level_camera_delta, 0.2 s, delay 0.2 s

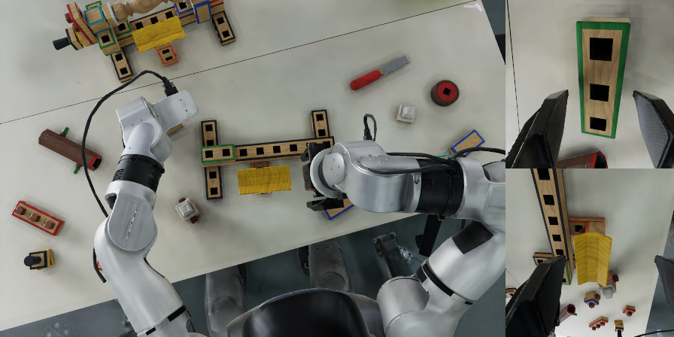R 89 666 95, -21 98 3, 12 5 -99, 64. L -187 786 213, -10 98 18, 46 21 -86, 49. Camera 834, 0 99 17, 100 0 0

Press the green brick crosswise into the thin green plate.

R500500500500500500499 L500511504501500500501
